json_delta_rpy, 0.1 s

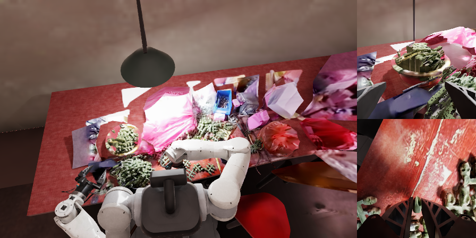R 288 -40 39, 0 1 -100, 76 65 1, 11. L 257 404 154, 89 -38 -27, -40 -92 -1, 80. Camera -137 -22 1260, 53 -4 -85, -7 -100 0

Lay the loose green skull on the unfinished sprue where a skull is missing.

{"right": {"position": {"x": -0.4, "y": -3.3, "z": -7.2}, "rotation": {"roll": 0.0, "pitch": 0.1, "yaw": -0.2}, "grip": 0.05}}
